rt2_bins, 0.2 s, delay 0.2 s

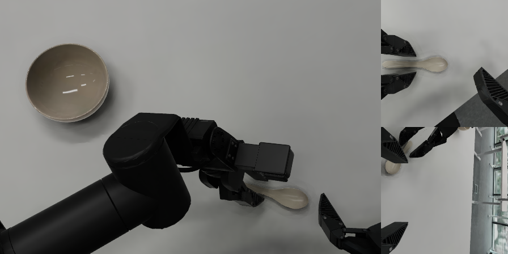R 265 -228 107, 81 10 -57, 13 -99 1, 108. L 291 -87 25, -21 -48 -85, -91 40 0, 33. Camera 164 55 863, 29 -5 -95, -16 -99 0

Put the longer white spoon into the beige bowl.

0 128 128 128 128 128 128 0 128 128 127 127 128 128 255
